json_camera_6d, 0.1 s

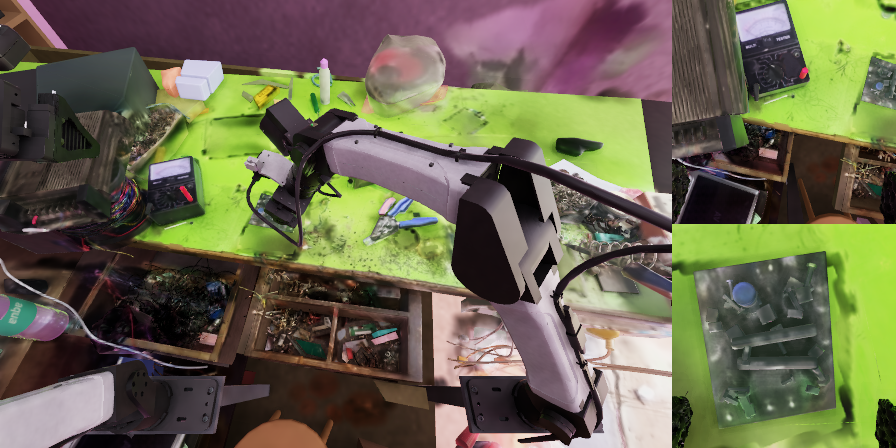R -102 -45 596, -38 31 87, 38 -80 46, 93. L -339 -91 326, 0 4 100, 100 0 0, 94. Camera 544, 1 -50 -87
{"right": {"position": [-0.102, -0.045, 0.596], "rotation": [-0.842, -0.507, -0.186, 0.383, -0.803, 0.456], "gripper": 0.093}, "left": {"position": [-0.339, -0.091, 0.326], "rotation": [0.000, -0.999, 0.038, 1.000, 0.000, 0.001], "gripper": 0.094}}

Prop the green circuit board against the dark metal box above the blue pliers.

{"right": {"position": [-0.118, -0.048, 0.592], "rotation": [-0.860, -0.433, -0.270, 0.263, -0.829, 0.493], "gripper": 0.094}, "left": {"position": [-0.339, -0.090, 0.326], "rotation": [0.000, -0.999, 0.038, 1.000, 0.000, 0.000], "gripper": 0.094}}
